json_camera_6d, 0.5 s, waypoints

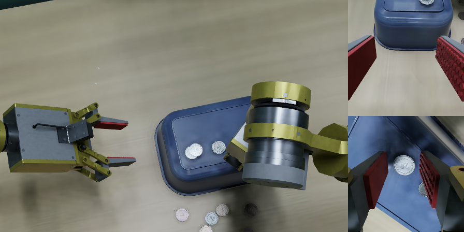R 123 48 904, 3 20 98, -59 79 -14, 32. L -85 46 889, 73 7 68, 22 91 -34, 57. Camera 952, 0 -35 -94
{"right": {"position": [0.123, 0.048, 0.904], "rotation": [0.805, 0.577, -0.137, -0.592, 0.793, -0.143], "gripper": 0.032}, "left": {"position": [-0.085, 0.046, 0.889], "rotation": [0.649, -0.398, -0.649, 0.224, 0.915, -0.337], "gripper": 0.057}}

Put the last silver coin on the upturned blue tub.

{"right": {"position": [0.101, 0.091, 0.875], "rotation": [0.997, 0.070, -0.016, -0.072, 0.961, -0.266], "gripper": 0.052}, "left": {"position": [-0.086, 0.049, 0.892], "rotation": [0.649, -0.402, -0.645, 0.223, 0.912, -0.344], "gripper": 0.057}}
